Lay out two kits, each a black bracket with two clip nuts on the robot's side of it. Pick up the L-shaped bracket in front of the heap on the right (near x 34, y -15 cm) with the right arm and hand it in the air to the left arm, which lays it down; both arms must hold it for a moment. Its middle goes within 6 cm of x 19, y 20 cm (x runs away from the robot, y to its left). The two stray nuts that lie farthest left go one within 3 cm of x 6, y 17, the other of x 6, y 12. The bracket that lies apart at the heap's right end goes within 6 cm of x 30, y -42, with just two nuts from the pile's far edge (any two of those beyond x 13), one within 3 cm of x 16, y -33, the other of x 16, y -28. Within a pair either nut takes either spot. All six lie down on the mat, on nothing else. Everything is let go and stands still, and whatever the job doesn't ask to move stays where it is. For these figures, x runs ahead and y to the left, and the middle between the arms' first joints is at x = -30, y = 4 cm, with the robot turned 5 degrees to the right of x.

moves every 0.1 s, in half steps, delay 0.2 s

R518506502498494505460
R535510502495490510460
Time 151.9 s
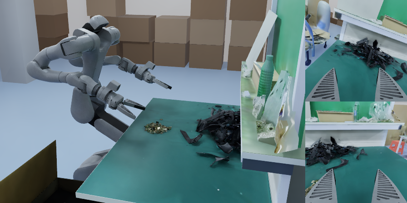C520 R486662645587536468465500406119e342624720 L529666764586537465477468408118e373622810

R565512504489480517460
R585514505486472520463
R608512505484464521472
R623514504482460521493
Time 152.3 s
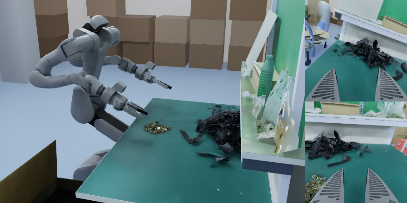C520 R496668647586546477478492403046e352639705 L529666764586537465477468408118e373622810

R630516501480456522500
R630516499479454523500
R625516492479454523500
R623516487480454522500
